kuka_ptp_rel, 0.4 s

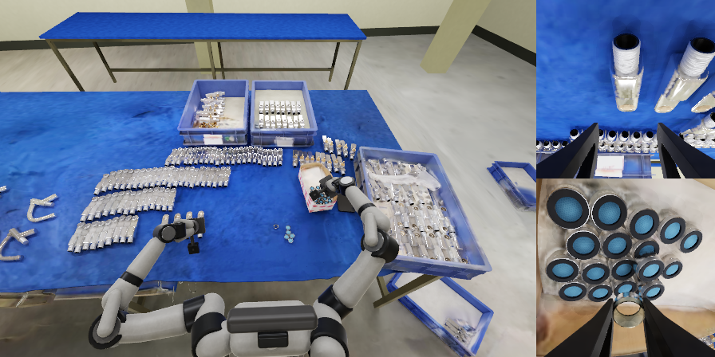R joints 46 154 53 -82 29 -14 -50, 599 -316 83, 34 -5 -94, 84 47 28, 23. L joints 39 96 65 -132 -39 -48 -49, 430 308 79, 54 6 -84, -11 99 -1, 45. Camera -69 18 1013, 63 -3 -77, -4 -100 2

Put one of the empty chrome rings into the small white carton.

R: PTP_REL {A1 0.32, A2 0.72, A3 -0.84, A4 0.17, A5 0.22, A6 -0.18, A7 1.17}
R: GRIP(0.0)
L: GRIP(46.2)
